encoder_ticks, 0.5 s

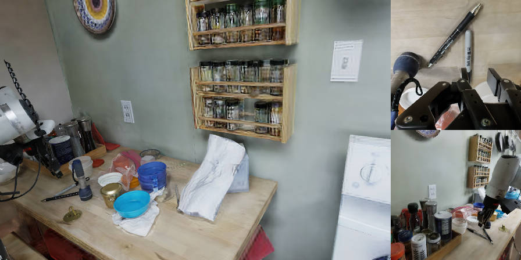R joints -1 -4 42 -157 -35 164 78, 329 284 85, 28 -1 -96, 6 100 1, 33. Camera -57 -631 517, 77 54 -34, 55 -83 -8
2034,2007,2530,263,1647,3912,2930,33

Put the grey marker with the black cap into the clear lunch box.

1979,2076,2539,289,1319,3922,3162,32
